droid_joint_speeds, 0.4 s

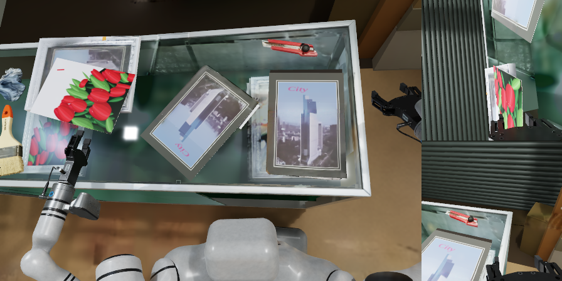R joints 14 84 -50 -119 -114 -92 180, 428 -321 112, 78 22 -59, 28 -96 0, 62. L joints 28 -103 42 104 80 64 -31, 322 472 69, 96 -4 -27, -27 6 -96, 43. Camera 125 -18 849, 24 16 -96, 4 -99 -15

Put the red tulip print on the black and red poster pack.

[0.00, 0.00, 0.00, 0.00, 0.00, 0.00, 0.00, 0.00, -0.06, -0.01, -0.02, -0.12, 0.07, -0.12, -0.04, 0.29]
